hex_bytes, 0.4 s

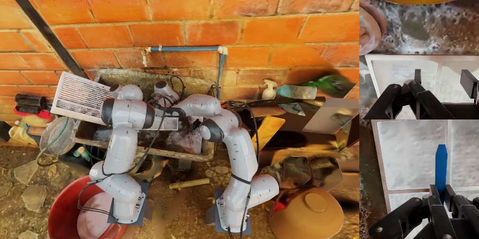R -89 1214 756, 0 100 0, -7 0 -100, 17. L -275 1225 744, 28 96 -1, 1 0 100, 62. Camera 1240, 2 86 51, 100 -2 0

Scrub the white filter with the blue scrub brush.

8477F27F5800800800FFE8008008008008008004D9
